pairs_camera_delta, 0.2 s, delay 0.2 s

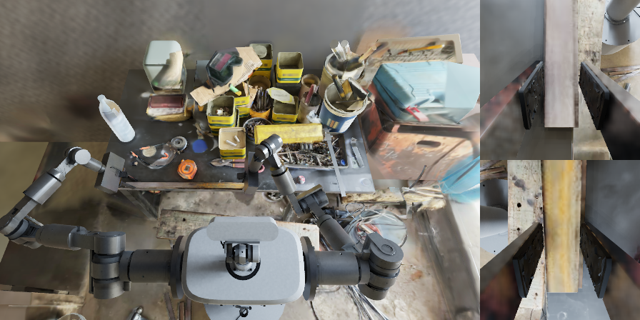R 25 118 1315, -18 47 86, 2 -88 48, 31. L -513 114 1324, 47 44 76, -2 87 -49, 31. Camera 1235, -1 -47 -88

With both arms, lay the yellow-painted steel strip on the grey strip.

R: position x=+0 y=+0 z=+0 rotation rx=+0.3 ry=-0.2 rz=+0.0 grip=+19 | L: position x=+0 y=+1 z=+1 rotation rx=+0.0 ry=+0.0 rz=+0.1 grip=+19
